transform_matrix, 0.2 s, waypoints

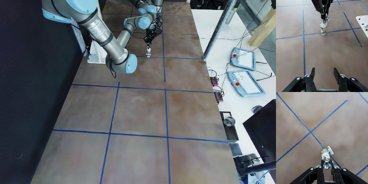R 447 2 145, 0 0 -100, -67 -74 0, 24. L 493 236 134, -7 -37 -93, -98 19 0, 63. Camera 419 -1131 995, -4 57 -82, 100 6 -1
right matrix: 0.740 -0.673 -0.003 0.447 -0.673 -0.740 -0.002 0.002 -0.001 0.003 -1.000 0.145; gripper: 0.024
left matrix: -0.179 -0.982 -0.069 0.493 -0.911 0.191 -0.366 0.236 0.372 -0.002 -0.928 0.134; gripper: 0.063

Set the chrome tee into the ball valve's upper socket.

right matrix: 0.740 -0.672 -0.003 0.447 -0.672 -0.740 -0.002 0.001 -0.001 0.004 -1.000 0.144; gripper: 0.000
left matrix: -0.177 -0.982 -0.071 0.493 -0.911 0.190 -0.366 0.236 0.372 0.000 -0.928 0.134; gripper: 0.062
